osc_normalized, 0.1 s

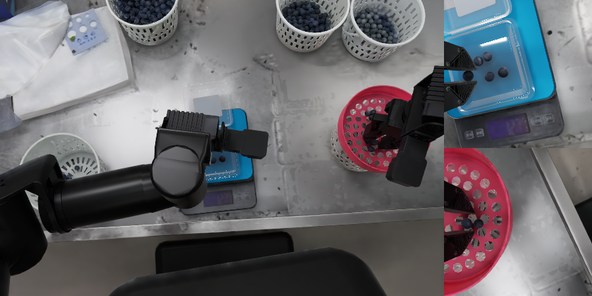R 323 -344 144, 0 0 -100, 42 91 0, 23. L 325 35 85, 1 0 -100, -98 20 -1, 14. Camera 158 2 919, 21 -1 -98, -7 -100 0

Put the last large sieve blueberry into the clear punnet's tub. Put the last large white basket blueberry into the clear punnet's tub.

[0.000, -0.002, 0.003, -0.004, 0.000, 0.001, 0.54, 0.005, -0.003, -0.018, -0.001, -0.003, 0.003, 0.77]
